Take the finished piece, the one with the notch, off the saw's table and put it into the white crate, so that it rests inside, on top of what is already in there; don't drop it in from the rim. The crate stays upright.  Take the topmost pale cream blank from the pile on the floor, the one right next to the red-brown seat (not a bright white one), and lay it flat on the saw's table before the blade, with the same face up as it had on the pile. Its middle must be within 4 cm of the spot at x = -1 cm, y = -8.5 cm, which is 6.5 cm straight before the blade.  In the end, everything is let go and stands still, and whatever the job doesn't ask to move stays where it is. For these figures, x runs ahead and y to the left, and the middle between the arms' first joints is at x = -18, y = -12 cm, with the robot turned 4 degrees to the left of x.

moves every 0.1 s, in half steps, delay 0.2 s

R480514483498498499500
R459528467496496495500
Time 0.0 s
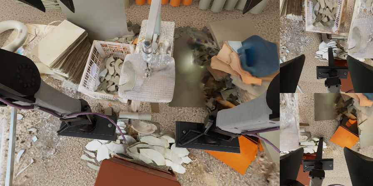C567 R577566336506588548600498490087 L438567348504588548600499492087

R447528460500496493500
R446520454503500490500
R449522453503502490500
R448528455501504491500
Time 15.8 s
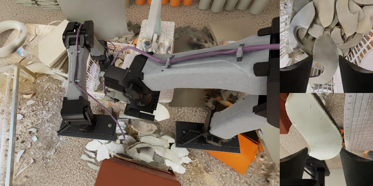C567 R507632290502600499524501597069 L434718390491593535598502519053

R491516571496482486490 L497590477495498501490
R492516560498484487490 L499578474493498500490
R492512544501488491490 L499560469493500500490
R493514535501490494490 L499554469493500500490
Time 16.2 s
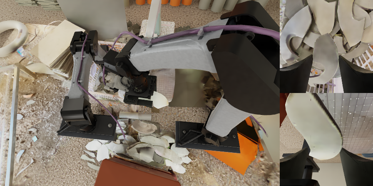C567 R507634301510599494519504598069 L433730392491593536598502519053

R494518529501492494490 L499552469493500500490
R493520528501494494490 L500554468493500500490
R491520527501496494490 L502554462490500501490
R491518527501496494490 L501552459490500501490
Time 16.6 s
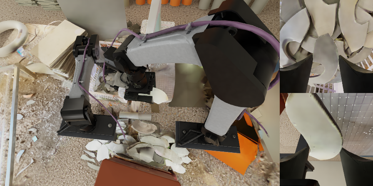C567 R507636305512599494516504599069 L433735394491593537598502519053

R489516526 L502548462493500500490
R490516524 L501546463493500500490
R490516522 L501544463493500500490
R489516519 L502540464493500500490
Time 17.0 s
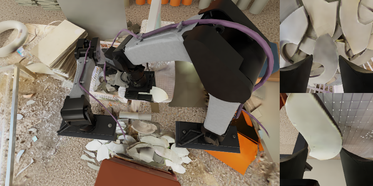C567 R507638307515599493515505599069 L433738393491593536598502519053

R488512516 L502536464493500500490
R489510514 L501534463493500500490
R489510514 L502532462493500500490
R489510514 L502532462493500500490
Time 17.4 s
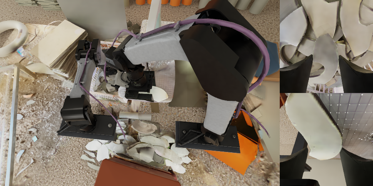C567 R507639308515599493514505599069 L433740393491593536598502519053

R489510514 L502532462490500501490
R494506510 L501528466493500500490
R496502507 L501516479
R498500503 L501504494
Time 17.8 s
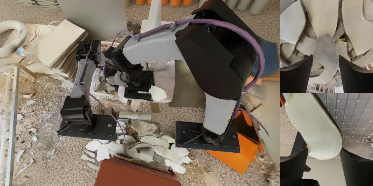C567 R506640309516599494514504599069 L433743390491594534598502519053

hold
hold
hold
R500502500500500500514 L501500498499500502516
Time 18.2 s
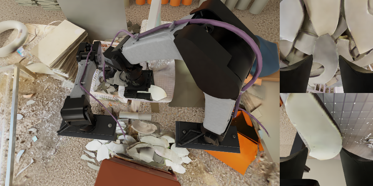C567 R506640310516599495514503599068 L433744389491594533598502519053

R500502500500500500512 L502500497497500501516
R500500500500500500509 L499500497497500501512
hold
hold
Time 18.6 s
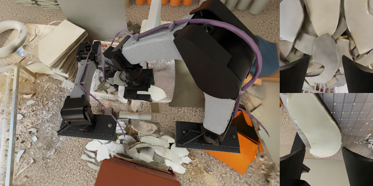C567 R506640310516599495514503599080 L433744389491594533598502519068

hold
R500488496 L501478503
R499474495 L500458504
R496464486501500505500 L498428503
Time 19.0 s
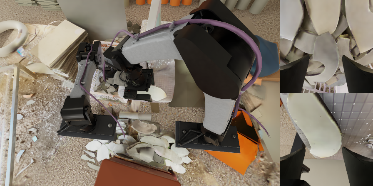C567 R506640310516599495514503599080 L433744388491594532598503519068

R497458477502500513500 L495396527509498501500
R498456476504502516500 L494386550513500501500
R502454462504502521500 L495382553513500501500
R505462447500502523500 L496388537511500502500
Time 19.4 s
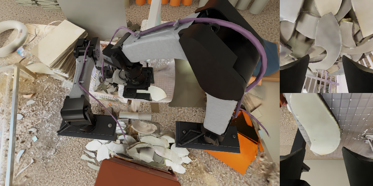C567 R505636310513599496514502599080 L434738382492596527598503519068

R503466439496500526500 L498392522507500500500
R500462442497502528500 L498392520507500500500
R499460439497502528500 L497388521507500500500
R499460439497502528500 L498388520507500500500
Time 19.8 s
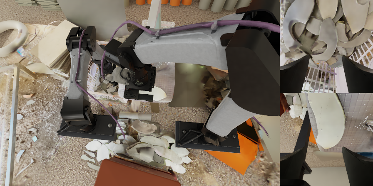C567 R506630306502600500513500599080 L433723385491595530598503519068

R499444443497502528500 L498378520507500500500
R501428447495502527500 L497368517506500501500
R504434454494502522500 L496380519509500501500
R499442462495500520500 L497396521509500501500
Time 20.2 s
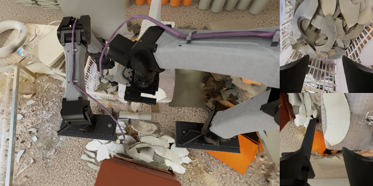C567 R505623301488599503513499599080 L433710385491595530598503519068

R492462474495500516500 L496434514506500501500
R492476479496500511500 L497462505
R493484480496500507500 L498476503
R495486481496500507500 L497478505
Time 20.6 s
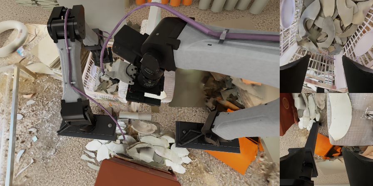C567 R506614298480598503514500599080 L433696387491595531598503519068

R495486481496500507500 L497476510
R497488482496500507500 L497476510
R496488486497500505500 L497476510
R499494490 L498482508
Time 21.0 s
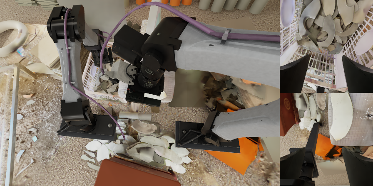C567 R506614297478598502514501599080 L433695386491595531598503519068

R499498495 L498492503
hold
L499502497
hold
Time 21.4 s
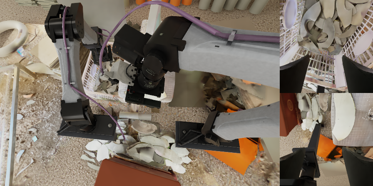C567 R505613295477597501514503599080 L433692387491594533598503519068

hold
hold
hold
hold
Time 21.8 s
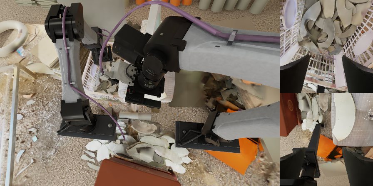C567 R505613295477597501514503599080 L433692387491594533598503519068

hold
hold
hold
hold
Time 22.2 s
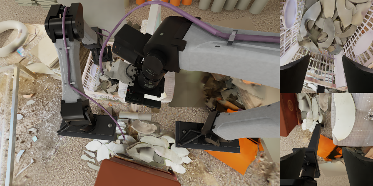C567 R505613295477597501514503599080 L433692387491594533598503519068

hold
hold
hold
hold
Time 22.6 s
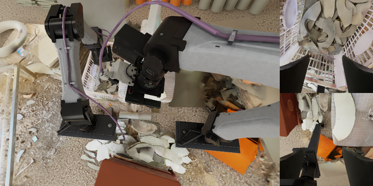C567 R505613295477597501514503599080 L433692387491594533598503519068

done
